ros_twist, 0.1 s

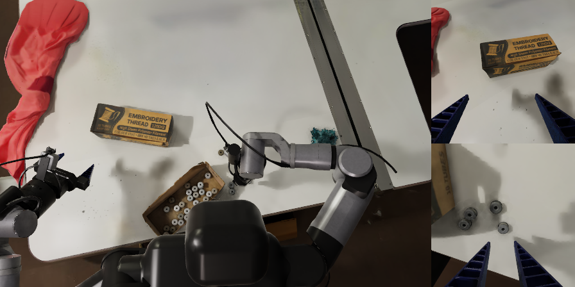R 289 -139 63, 0 -1 -100, 64 -77 1, 37. L 339 417 222, 74 -31 -60, -39 -92 -1, 103. Camera 71 -1 1221, 29 -2 -96, -5 -100 1

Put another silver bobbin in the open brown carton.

right_twist: {linear: {x: 0.007, y: -0.011, z: -0.038}, angular: {x: 0.00, y: 0.00, z: 0.00}}
right_gripper: {position: 0.038}
left_twist: {linear: {x: 0.000, y: 0.000, z: 0.000}, angular: {x: 0.00, y: 0.00, z: 0.00}}
left_gripper: {position: 0.103}
